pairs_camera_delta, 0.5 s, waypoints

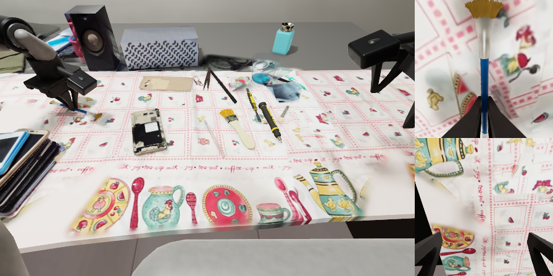R 306 -58 336, 1 67 74, 0 -74 68, 89. L -351 -83 530, -1 69 73, -38 67 -64, 6. Base. Camera 340, 0 -69 -72

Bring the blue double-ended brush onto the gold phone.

R: position x=+0 y=+1 z=+0 rotation rx=+0.0 ry=-0.4 rz=+0.1 | L: position x=+2 y=-11 z=-12 rotation rx=+0.0 ry=+0.1 rz=-0.2 grip=-6 | base forward=+0 left=+0 turn_left=+0.0
